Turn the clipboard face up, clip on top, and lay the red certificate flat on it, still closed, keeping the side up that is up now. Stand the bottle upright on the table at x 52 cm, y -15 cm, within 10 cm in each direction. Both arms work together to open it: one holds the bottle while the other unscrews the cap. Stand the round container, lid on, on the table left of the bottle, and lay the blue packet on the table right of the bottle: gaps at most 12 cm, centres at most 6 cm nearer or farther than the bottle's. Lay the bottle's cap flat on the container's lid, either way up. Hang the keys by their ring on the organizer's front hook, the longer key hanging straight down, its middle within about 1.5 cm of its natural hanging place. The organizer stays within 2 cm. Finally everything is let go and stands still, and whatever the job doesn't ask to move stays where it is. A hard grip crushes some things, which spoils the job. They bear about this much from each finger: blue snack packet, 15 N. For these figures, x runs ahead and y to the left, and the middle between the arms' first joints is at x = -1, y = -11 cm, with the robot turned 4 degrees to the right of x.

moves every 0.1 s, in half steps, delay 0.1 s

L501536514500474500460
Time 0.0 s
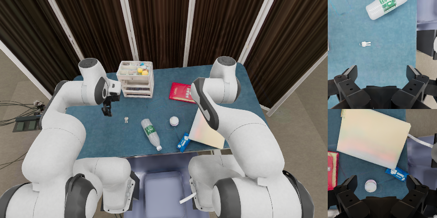C560 R553711371497600497497497400085e553623256 L426708372500600500499500400085e429622256

L501572526500446500460
L502598538500436500460
L502592538500438500466
L502582536502438500476
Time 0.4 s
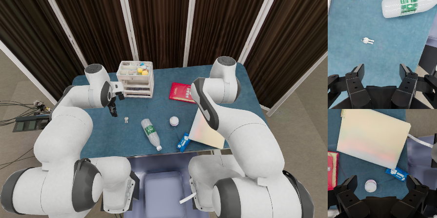C560 R553711371497600497497497400085e553623256 L426722377500600499536499407057e431619265

L503586534502438500486
L503590534502438500500
L502586536500438500500
L502584536500438500500
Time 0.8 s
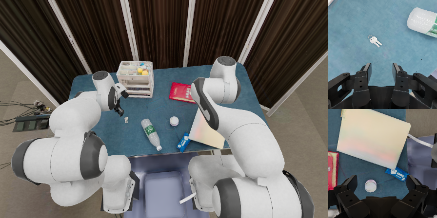C560 R553711371497600497497497400085e553623256 L426740384500600500574500433038e432616283

L502586538500438500500
L501586534500440502500
L499584532500442502500
L501572528502450502500
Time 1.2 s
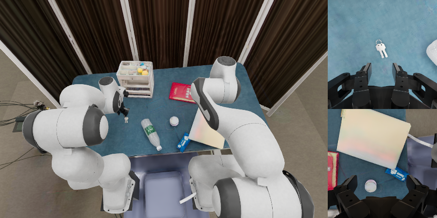C560 R553711371497600497497497400085e553623256 L426760391500600499597500478038e428617306

L502566524502458500500
L500560518500464500500
L498558518500466500500
L499534514500480502500
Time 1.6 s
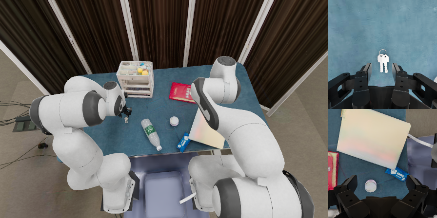C560 R553711371497600497497497400085e553623256 L427771394501600500600499503038e424621319

L501510506
L500494502
L498496498
hold
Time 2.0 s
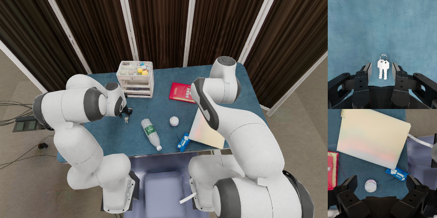C560 R553711371497600497497497400085e553623256 L427774395500600500600500509038e423623324

hold
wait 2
L502506500
L502512498
L502514498
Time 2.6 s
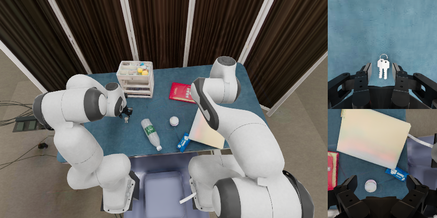C560 R553711371497600497497497400085e553623256 L427774395500600500600500509038e423623324

L500514498
L502512498
L502512498
L502514498
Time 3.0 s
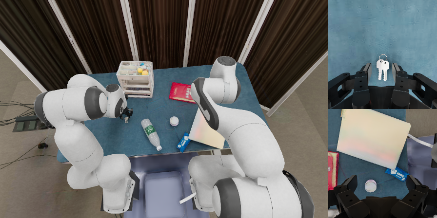C560 R553711371497600497497497400085e553623256 L427777394500600499600500509038e423624326

L500514498
L500512500
L502508500
L500504502
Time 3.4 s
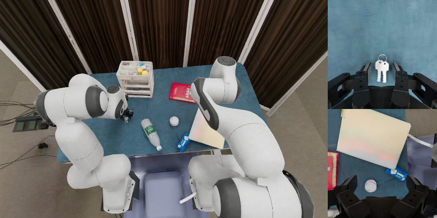C560 R553711371497600497497497400085e553623256 L428779394500600500600500509038e423625328

L500506500
L500508500
L500500500
hold
